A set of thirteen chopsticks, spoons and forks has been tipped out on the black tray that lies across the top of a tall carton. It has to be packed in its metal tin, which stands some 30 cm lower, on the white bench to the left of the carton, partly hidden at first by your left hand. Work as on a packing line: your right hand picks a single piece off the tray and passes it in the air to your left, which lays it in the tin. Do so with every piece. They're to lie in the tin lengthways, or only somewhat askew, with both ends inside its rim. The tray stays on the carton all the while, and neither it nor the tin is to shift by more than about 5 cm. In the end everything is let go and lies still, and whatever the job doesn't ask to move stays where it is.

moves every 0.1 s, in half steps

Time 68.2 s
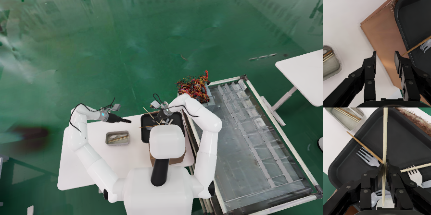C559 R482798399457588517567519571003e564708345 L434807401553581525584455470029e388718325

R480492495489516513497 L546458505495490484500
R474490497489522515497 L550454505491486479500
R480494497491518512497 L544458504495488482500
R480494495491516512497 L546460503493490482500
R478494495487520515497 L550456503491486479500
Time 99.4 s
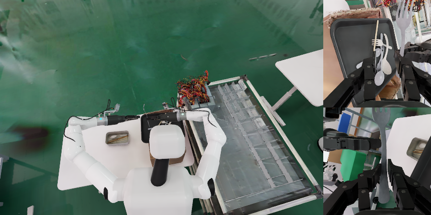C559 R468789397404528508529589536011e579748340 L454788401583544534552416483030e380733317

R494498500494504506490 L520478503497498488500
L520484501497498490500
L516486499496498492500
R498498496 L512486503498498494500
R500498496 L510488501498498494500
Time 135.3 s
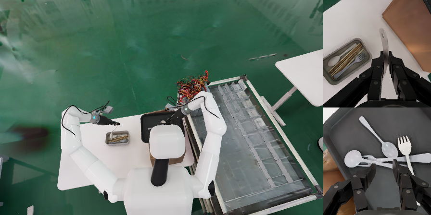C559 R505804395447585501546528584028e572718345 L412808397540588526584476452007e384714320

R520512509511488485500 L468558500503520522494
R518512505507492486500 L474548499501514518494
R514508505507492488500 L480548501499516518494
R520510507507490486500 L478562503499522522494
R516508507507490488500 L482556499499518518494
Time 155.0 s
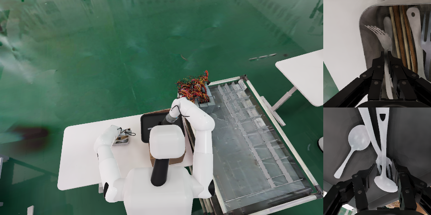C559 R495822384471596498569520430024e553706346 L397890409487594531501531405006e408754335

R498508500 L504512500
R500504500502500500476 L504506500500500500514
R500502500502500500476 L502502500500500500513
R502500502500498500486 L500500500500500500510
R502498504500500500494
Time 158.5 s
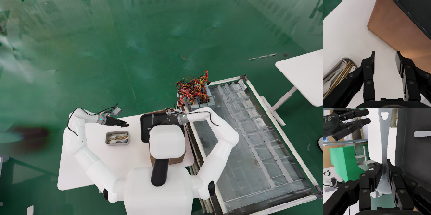C559 R477794382414550502550586508007e591733336 L429812399553581526572472437033e384724322

R480488497511490517494 L532458492493490480500
R476488495511488517494 L533462488491490479500
R468482494517484521494 L547454485489486473500
R474488493509490517494 L535464488493490480500
R474488493511488517494 L531464488491492479500
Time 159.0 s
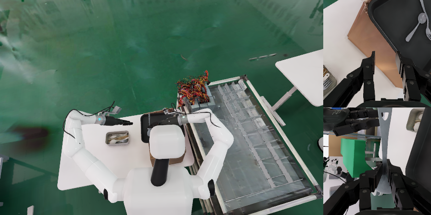C559 R472792382407537497535590524007e587743337 L438802396565571526571454447033e382725319

R470480496519484521494 L545454484487488473500
R472486492509488515494 L537464490491492479500
R482492491502494506494 L535466488491494479500
R492494498 L547458485485492473500
R496496500 L537466486491494477500
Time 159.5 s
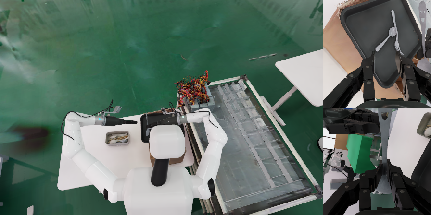C559 R469790381405530494526591532007e581747340 L449792393577558525563434458033e381727318

R496496500 L531470490491496481500
R496496500 L533470490489494479500e500504500
R496496500 L539468488489496479500
R496494498 L521478491493498488500
R496494498 L518482493495498490500
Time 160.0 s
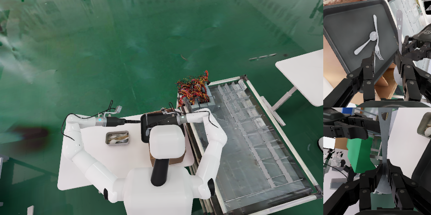C559 R468790381405530493526591532007e580747340 L456786390584548523554423466033e380729317

R498496502 L520484493495498490500
R498496504 L514486495496498492500
R496496500 L512488499496498494500
R496494498 L512488497496498494500
R496496500 L512488497496498494500
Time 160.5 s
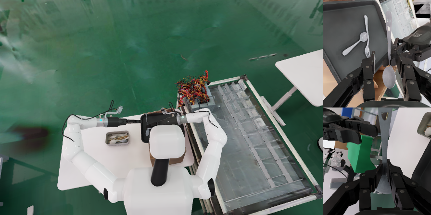C559 R468790381405530493526591532007e580747340 L460783389587544523549418470033e379730316

R498496502 L510488497496498494500
R498496502 L508490498498498494500
R498496502 L506494498
R498496502
R498496500
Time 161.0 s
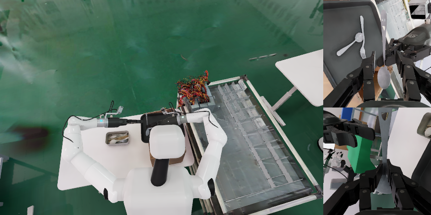C559 R468790381405530493526591532007e580747340 L461782388588542523547417471033e378730315

R496496500
R496496500
R498496500
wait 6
L520510505496500500500
L540520508494498500500
L548524507
L538522506496500500500
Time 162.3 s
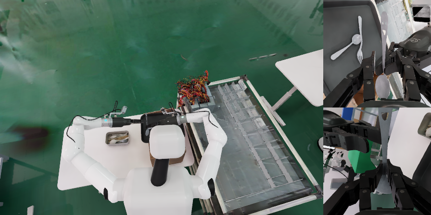C559 R468790381405530493526591532007e580747340 L468784390588542523547416474033e378731316

L528518508
L524512503
L512508501500502502468
L504504498500502502468
L500502498500500500480
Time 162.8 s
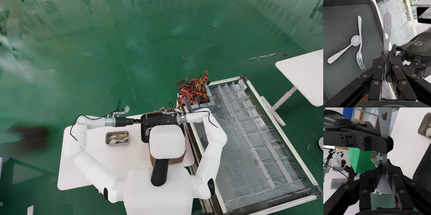C559 R468789381405529493526591532007e580747340 L471786391588542522547415474005e380732317

hold
hold
hold
R500502500500500500516
R500502500500500500516
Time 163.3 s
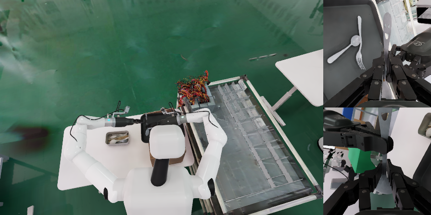C559 R468789381405529493526591532013e581746340 L471786391588542522547415475005e380732317

R522500505498502496513 L490506501
R542496508496504494500 L480510505
R551508517491512481500 L463520510505504510496
R547522519486520471500 L453524511509506517496
R541522522490520469500 L443530515515508525496
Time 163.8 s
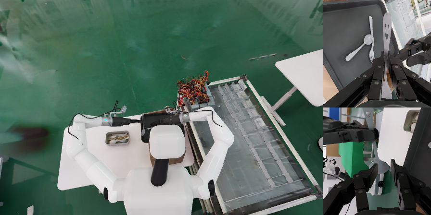C559 R477791384409542499542589520021e588739337 L463791393585548522553421469005e382731320

R541524524492518471500 L439536515516508529496
R527518516495512480500 L457524512511504521496
R525518515495512480507 L457526510511506521496
R529524518489514473507 L445536513517508527496
R523516515495510480505 L457526512511506521496
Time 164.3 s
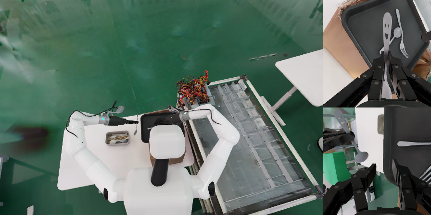C559 R484796389421560507561579506027e590726336 L450799396575562524565438456005e383727321

R517514513495510480500 L457528512511506521496
R525524513489514475500 L449538513515510527496
R517514513495510482500 L459530512511508521496
R517516511495510482500 L459532512511508521496
R525522513491514477500 L451540513513514527496
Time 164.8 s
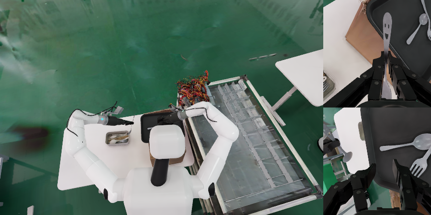C559 R490800392433574511573567491028e586716338 L439808398563573525571458444005e383725322

R515514511495508482500 L459532512509510521496
R516514509497508482500 L463534510509510521496
R521520511493512480500 L455544512511514527496
R516514509497508484500 L459536510507510520496
R516514509497508484500 L463536512507512520496
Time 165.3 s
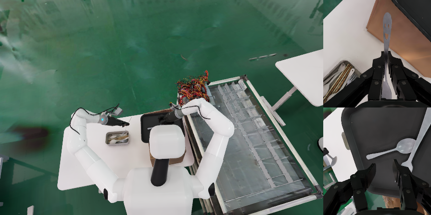C559 R494803396446583513581555480028e578708340 L429817400551582525571476434005e385724324

R520518509495510482500 L455548514509516525496
R514514509497508486500 L463542510507514520496
R514512507497508486500 L466544508507514518496
R518514509495510484500 L459554510509518523496
R514512507497506486500 L466550506505514520496
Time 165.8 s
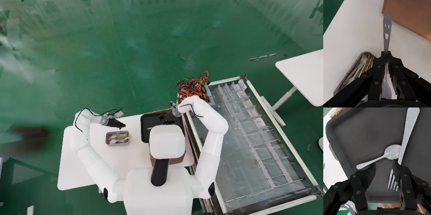C559 R498806398458590514585544470028e570704342 L419829403538589525564494423005e387726326

R512512505497506488500 L469548508505514520496
R516512507497508488500 L465554512507518522496
R514510507499506488500 L466552506505516520496
R512510505499506490500 L468554506505516518496
R514510505497506490500 L467560510505520520496
